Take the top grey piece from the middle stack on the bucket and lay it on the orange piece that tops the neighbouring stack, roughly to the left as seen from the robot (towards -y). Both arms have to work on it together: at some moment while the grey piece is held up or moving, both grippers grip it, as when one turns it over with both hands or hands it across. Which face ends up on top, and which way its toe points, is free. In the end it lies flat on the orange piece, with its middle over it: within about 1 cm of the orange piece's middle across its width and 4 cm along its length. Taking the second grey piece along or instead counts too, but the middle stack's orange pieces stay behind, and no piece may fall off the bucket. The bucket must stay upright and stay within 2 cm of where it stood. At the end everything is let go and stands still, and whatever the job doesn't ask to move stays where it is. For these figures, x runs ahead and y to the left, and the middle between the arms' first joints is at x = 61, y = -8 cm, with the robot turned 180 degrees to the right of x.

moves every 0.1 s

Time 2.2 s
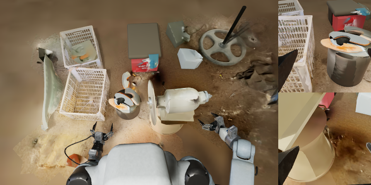C570 R604774309463561570590503544102e601719169 L441774299511530595599499489101e427716146

R499500490502498501485 L502501505499504502500
R498500480504495502486 L504502510498508504500
R489505459507491504476 L508503521496516509500e449518526
R478507445510487506483 L511505530495522513500e433526541
R461513443509486508489 L513503536495526515500
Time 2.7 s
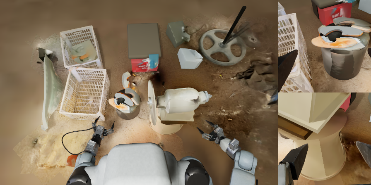C570 R595774292447548570581502559075e593718162 L446778308530541586593510463101e408722158

R449515451509486508500 L512504537494527515500
R437515463508487508500 L511504538494527516500
R433516470506488507500 L510505539495527516500
R427514480506488506500e491496494 L512506537495527515500
R424512488506489506500e496497497 L511509537494527516500
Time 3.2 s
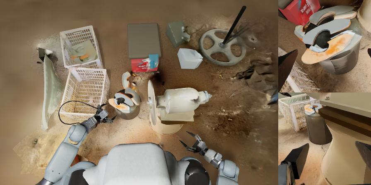C570 R568780276430534563567501574074e583718157 L452781323551560562563522426101e378730193

R422513493505490506500 L511509536493527516500
R422512498504491506500 L510509537494527516500
R423509508504493505500e489519506 L511509536494526516500
R424507514504494504500e492522509 L512509536493526515500
R424506519504495504500 L515509534493527515500
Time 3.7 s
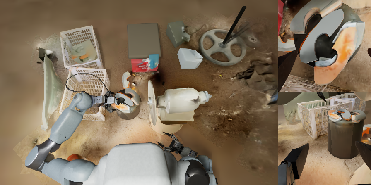C570 R530788275419525553555500583074e578725159 L459787338554581524513520403101e374731240

R425506525503497504500 L513510535493526515500
R429504532503499504500e492534522 L514511531493526515500
R433503536503499504500e500533527 L513512528493525515500e538475577
R445503531 L512511521494521513500e533470563
R456502529501500501500 L507511517495517512500
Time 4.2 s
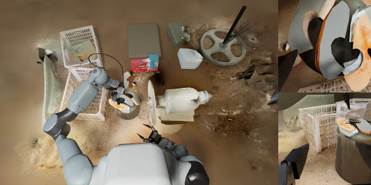C570 R496792291417520552553500585074e573742169 L468793351534594491462505408101e393724280

R473501522e506516519 L504509510497511508500
R483500514e518509516 L502506506498506505500
R492502505 L498503503499502502500e502487510
R496500501 Le500492505
L498500501
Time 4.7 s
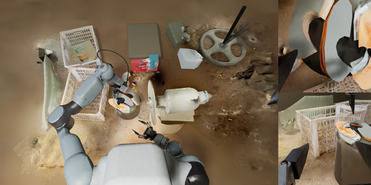C570 R489791296417519553553499585074e574746175 L470795353528595486454500411101e398719288

L498500501
L498500501
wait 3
L499504500500501501460
L499509500500502500460
L500515500500501500460
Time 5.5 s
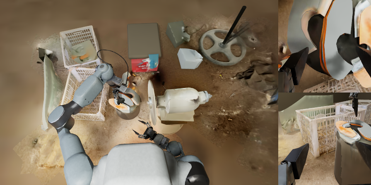C570 R489792296417519553553499585074e574746175 L469796354527595486453500412073e398719289

L501518500500501500468e500490506
L501518498499501500480e499486507
L496514500500501502489
L497508501
L500506499
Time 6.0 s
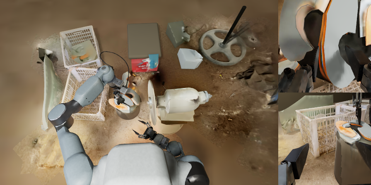C570 R489792296417519553553499585074e574746175 L469803354527595485452500412041e398716290

L501503499e499491504
L501502499e499490504
L498500501
hold
hold
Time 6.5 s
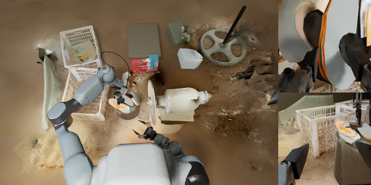C570 R489792296417519553553499585074e574746175 L469804354526595485452500412041e398714291

L501500500500500499460
L501500500500500499460
L500501500499500500471
L500501499499500500474
L500500500500500500474
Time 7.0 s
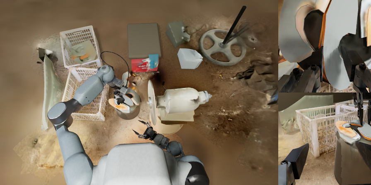C570 R489792296417519553553499585074e574746175 L469804354527595485452500412027e398714291

L500500499500500500474
L500495498
L501491497
L501483486
L502477474500502500490e479479493
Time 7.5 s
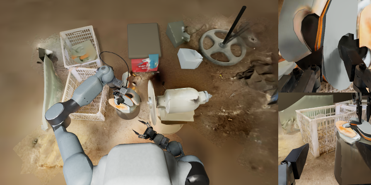C570 R489792296417519553553499585074e574746175 L469799350527595484453499412027e395712289

L503480460500504500490e473477489
L502486452501505501490
L503493445500505500490
L505496444500505499490
L504500448500505499490
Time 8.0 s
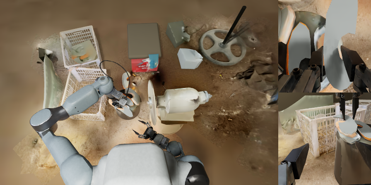C570 R489792296417519553553499585074e574746175 L470794328526595484447500415027e383706281

L504502453500505500490e485491487
L503503467499503500490e491490494
L501503478
L500501492
L501500496
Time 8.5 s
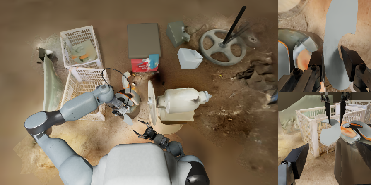C570 R489792296417519553553499585074e574746175 L471795316525595482445499417027e379704278

hold
L501501498
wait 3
R494502504
R489503508
R481503513e505512517
R476504516e508515523
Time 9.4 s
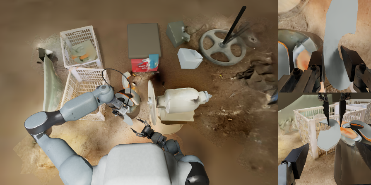C570 R486793299418519553554499584074e574748178 L471795316525595482445499417027e379704278

R476504513500498501494
R480503511500498501494
R488502508500499500488
R491501505500500500488e510504512
R495500503500500500488e515501510
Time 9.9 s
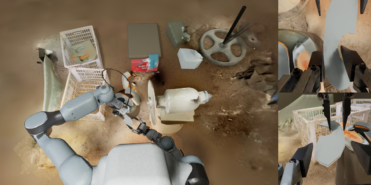C570 R478795304417519552553500585060e575753185 L471795316525595482445499417027e379704278

R497500500500499500488
R499499500501500500488
R500500500501500500488
R499500500500500500488
R499500500500500500488
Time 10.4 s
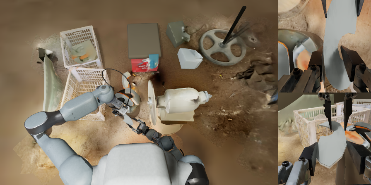C570 R477795304417519552553500585047e577754187 L471795316525595483445499417027e379704278

R499500500500500500488
R500500500500500500494
R498500501500500500494 L498499502
R496500502500500500494 L496500503
R491500506500500500528 L491500506
